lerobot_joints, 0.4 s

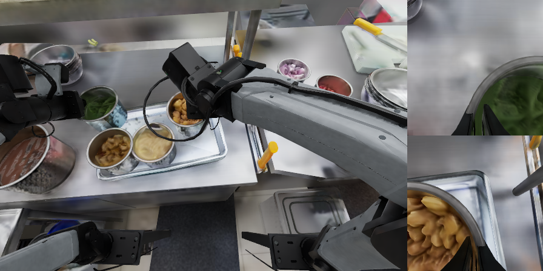R joints 47 106 91 -47 24 36, 358 1 165, 59 2 -81, 7 -100 2, 7. L joints 17 75 53 -23 7 7, 362 370 167, 71 8 -70, 13 -99 1, 11. Camera 56 0 551, 47 2 -88, 2 -100 -1
{"right_j1.pos": 46.7, "right_j2.pos": 106.1, "right_j3.pos": 90.7, "right_j4.pos": -47.2, "right_j5.pos": 24.2, "right_j6.pos": 36.4, "right_grip.pos": 7, "left_j1.pos": 17.2, "left_j2.pos": 75.3, "left_j3.pos": 53.0, "left_j4.pos": -22.9, "left_j5.pos": 7.2, "left_j6.pos": 6.9, "left_grip.pos": 11}

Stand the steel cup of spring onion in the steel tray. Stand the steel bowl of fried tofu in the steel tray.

{"right_j1.pos": 47.8, "right_j2.pos": 110.5, "right_j3.pos": 97.2, "right_j4.pos": -50.0, "right_j5.pos": 24.0, "right_j6.pos": 38.5, "right_grip.pos": 0, "left_j1.pos": 12.7, "left_j2.pos": 72.5, "left_j3.pos": 52.0, "left_j4.pos": -23.4, "left_j5.pos": 4.0, "left_j6.pos": 3.7, "left_grip.pos": 0}
